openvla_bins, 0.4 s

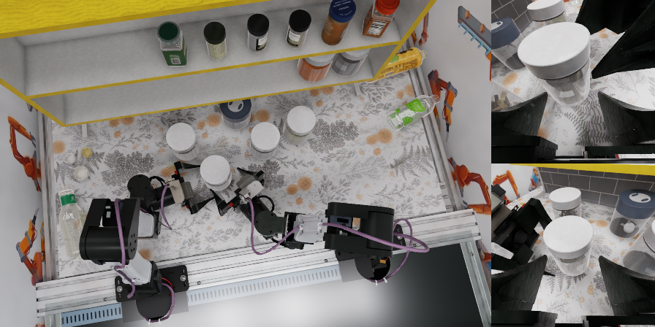R -52 47 1057, -65 -72 24, 76 -61 23, 91. L -110 53 1110, 92 -33 20, 35 94 -7, 92. Camera 1130, 0 -22 -98

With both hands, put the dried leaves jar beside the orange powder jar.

122 122 130 128 128 128 245 136 125 129 128 128 128 247
